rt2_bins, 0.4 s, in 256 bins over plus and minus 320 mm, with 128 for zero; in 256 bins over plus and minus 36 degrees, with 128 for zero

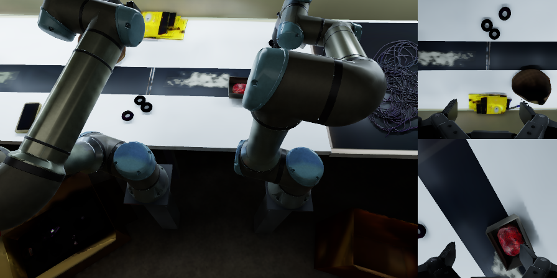R 471 -203 190, 14 8 -99, -86 51 -8, 88. L 380 318 420, 48 1 -88, 1 100 2, 88. Camera -347 -1 976, 49 4 -87, 5 -100 -2

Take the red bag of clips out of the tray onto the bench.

0 121 154 93 116 147 200 0 128 128 128 128 128 128 0
